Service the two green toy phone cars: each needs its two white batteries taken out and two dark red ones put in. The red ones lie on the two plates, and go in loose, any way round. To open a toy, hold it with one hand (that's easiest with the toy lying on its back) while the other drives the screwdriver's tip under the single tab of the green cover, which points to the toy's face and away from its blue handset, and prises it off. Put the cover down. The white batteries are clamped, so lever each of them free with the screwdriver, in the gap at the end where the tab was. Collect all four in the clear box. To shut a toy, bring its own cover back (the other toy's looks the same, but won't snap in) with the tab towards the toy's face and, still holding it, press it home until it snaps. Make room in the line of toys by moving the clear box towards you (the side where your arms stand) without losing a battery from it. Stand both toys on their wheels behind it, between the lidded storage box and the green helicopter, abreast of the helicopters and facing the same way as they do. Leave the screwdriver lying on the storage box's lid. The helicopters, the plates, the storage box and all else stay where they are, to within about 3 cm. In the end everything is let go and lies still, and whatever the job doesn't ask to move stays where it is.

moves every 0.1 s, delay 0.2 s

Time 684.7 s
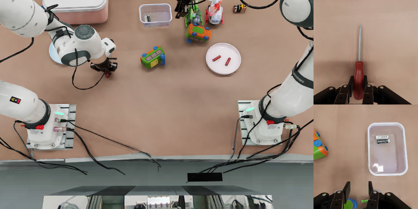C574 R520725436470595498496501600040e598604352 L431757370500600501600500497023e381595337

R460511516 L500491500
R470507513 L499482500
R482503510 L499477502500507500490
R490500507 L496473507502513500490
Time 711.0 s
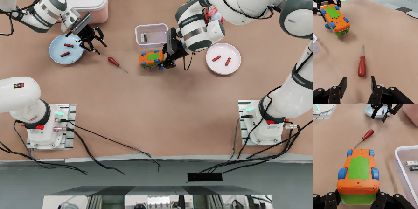C574 R498744381428569499501502600061e592603345 L426745396561565454440500420052e359605359

R499507498503499499490
R499505499503499499490
R501506500
R502506500
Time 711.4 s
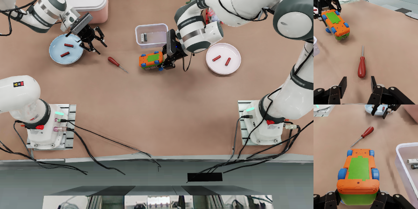C574 R497746381428570499500502600061e589604345 L426744396562564453439501420052e358606359

R502506500
R501506499
R501504499
R501504499
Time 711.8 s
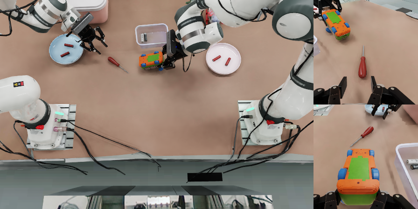C574 R497746381428570500500500600061e589604344 L427744396561564454440500420052e358606359

R501504500
R501504500
R501504500
R501504500
R501503500
R502503500
R502503500
R501503500
R501503500
R501503500
R501503500
R502503500
R502503500 L505504495
R501503500 L510508490500501500500
R501503500 L518515482500502499500
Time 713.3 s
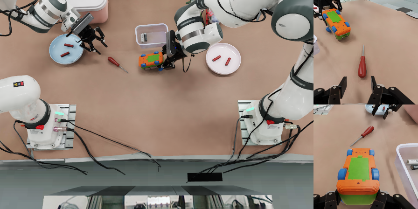C574 R497747381429570500500499600061e588604344 L426745396561565454440500420052e358606360

R501503500 L524520478
R501503500 L526521480
R501503500 L525520483500501498500
R501503500 L523516489
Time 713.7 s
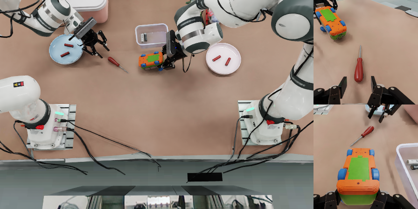C574 R497747381429570500500499600061e588604344 L429748391559566453438499421052e359607360

R501503500 L520514492500499497500e498513514
R501503500 L518512494500499497500e496512513
R501503500 L516511494500498497500
R501503500 L512507497499498497500
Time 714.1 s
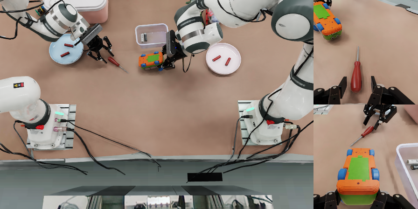C574 R497747381429570500500499600061e588604344 L434753387558566452437499422052e360609363

R501503500 L508504499499498497500
R501503500 L507502501499498497500
R501503500 L506500502500498497500
R501503500 L506500502500499497460
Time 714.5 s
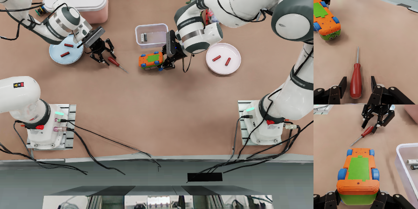C574 R497747381429570500500499600061e588604344 L436755385558566452437499422052e359611365

R501503500 L507500502500499497460
R501503500 L506501501500499497460
R501503500 L505501502500499498467
R501503500 L504501502500499498477
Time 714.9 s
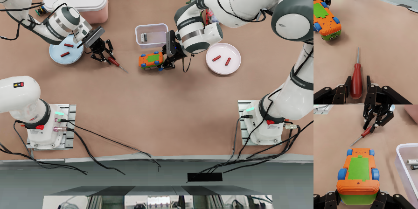C574 R497747381429570500500499600061e588604344 L437755386559565452437499422029e359611365

R501503500 L502501502500500499477
R501503500 L502501502500500499477
R501503500 L502501502
R501503500 L501501502
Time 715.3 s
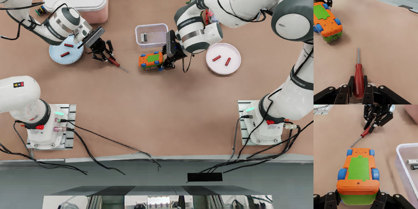C574 R497747381429570500500499600061e588604344 L437755386560564453438500422024e359611366

R501503500
R501503500
R501503500 L500491500
R501503500 L500481500
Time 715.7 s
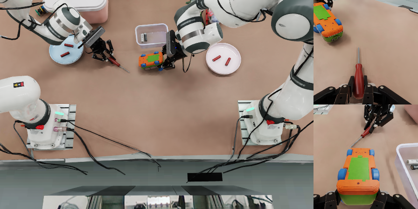C574 R497747381429570500500499600061e588604344 L438755386560564453438500422024e359612366

R501503500 L500466499498496501490
R501503500 L499452496497492502490
R501503500 L497448491494483505490
R501503500 L492450484492476509490
R501503500 L489455476490470512490
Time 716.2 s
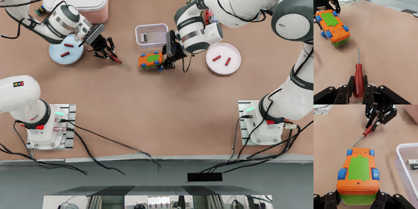C574 R497747381429570500500499600061e588604344 L441749388565561455443501418024e358609363

R501503500 L486460471488466513490
R501503500 L484465471489467514490
R501503500 L483470474490469514490
R501503500 L487478478492474513490
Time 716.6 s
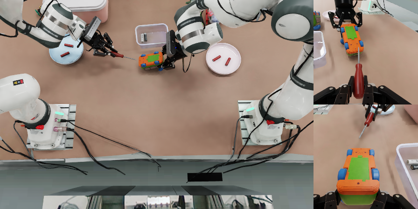C574 R497747381429570500500499600061e588604344 L444737386575559471472489405024e362599349

R501503500 L493483482494478511490
R501503500 L502493486496486508490
R501503500 L510500489497491506490
R501503500 L511505493498495505490
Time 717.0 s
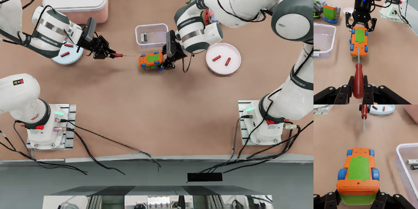C574 R497747381429570500500499600061e588604344 L444732382576563485499479402024e370591332

R501503500 L512507495499497504490
R501503500 L508505497499499503490
R501503500 L505503498
R501503500 L503501500
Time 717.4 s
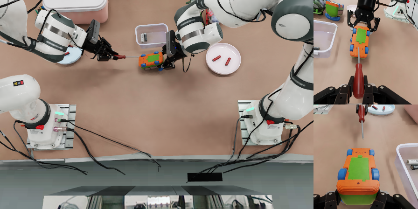C574 R497747381429570500500499600061e588604344 L448733380574566488504478403024e372591329

R501503500
R501503500
R501503500
R501503500
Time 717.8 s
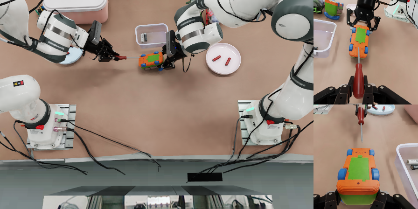C574 R497747381429570500500499600061e588604344 L448734380574566488504477403024e372591331

R501503500
R501503500
R501503500 L499499501
R501503500 L498499501
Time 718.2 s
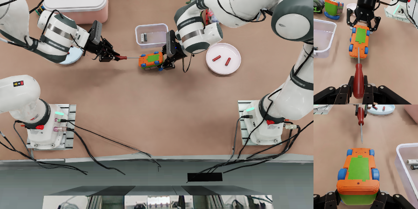C574 R497747381429570500500499600061e588604344 L449734380574567488505477403024e372591331

R501503500 L498499501
R501503500 L498499500
R501503500 L499499500
R501503500 L499499499
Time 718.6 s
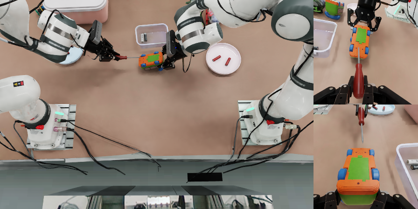C574 R497747381429570500500499600061e588604344 L449734380574567488505477403024e372591331

R501503500
R501503500 L501502499500502500490
R501503500 L504505500499503501490
R501503500 L506507500499504501490
R501503500 L509510500499505501490
R501503500 L510510500499504500490
R501503500 L511511500498503499490
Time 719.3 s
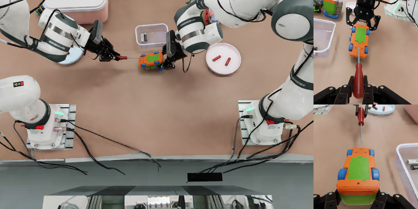C574 R497747381429570500500499600061e588604344 L449734380572568487503477403024e372591331

R501503500 L510510500498501498490
R501503500 L509509501
R501503500 L507508501
R501503500 L505506501
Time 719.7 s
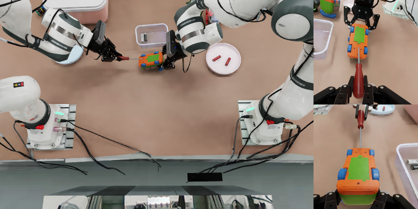C574 R497747381429570500500499600061e588604344 L451735380572568485502477403024e372592334

R501503500 L504506500
R501503500 L503505500
R501503500 L503505500
R501503500 L503505500
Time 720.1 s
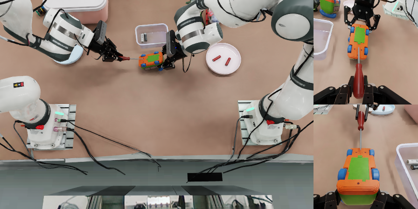C574 R497747381429570500500499600061e588604344 L452736380572568485502477403024e371593336

R501503500 L503504500
R501503500 L502502501
R501503500
R501503500
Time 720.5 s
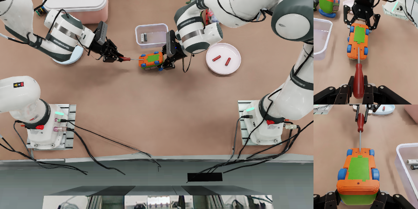C574 R497747381429570500500499600061e588604344 L453737380572567484501476403024e371594338

R501503500 L499499500
R501503500 L498499500
R501503500 L498499500
R501503500 L498499500
R502503500 L498499499
R502503500 L498499499
R502503500 L498499499
R502503500 L499499499
R502503500 L501500499500500501490
R502503500 L502500499
R502503500 L504500499
R502503500 L505500499
R502503500 L507500499
R502503500 L508500499
R502503500 L510500499
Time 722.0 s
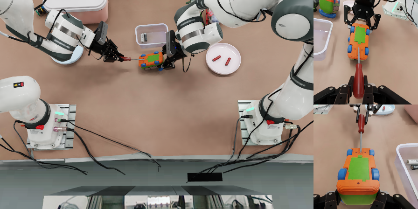C574 R497747381429570500500499600061e588604344 L453737380573567484501476403024e370594340

R502503500 L511499499
R502503500 L512499499
R502503500 L512499499
R502503500 L512500499
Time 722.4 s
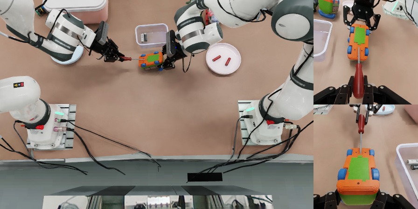C574 R497747381429570500500499600061e588604344 L454737380572567484500477403024e371594340

R502503500 L512499499
R502503500 L513499499
R502503500 L513498499
R502503500 L513498499497499501490
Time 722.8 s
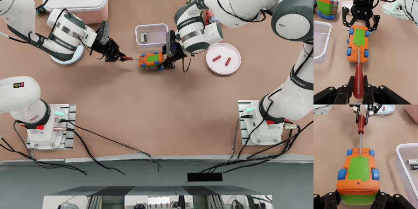C574 R497747381429570500500499600061e588604344 L455737380572568484499478402024e371594339

R502503500 L512498499
R502503500 L512498499
R502503500 L511498499
R502503500 L511498499
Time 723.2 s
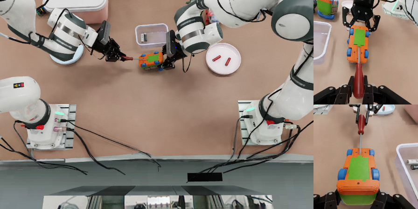C574 R497747381429570500500499600061e588604344 L456736380572568484500478403024e371594339

R502503500 L511498499
R501503500 L509499499
R501503500 L508499499
R501503500 L506500499
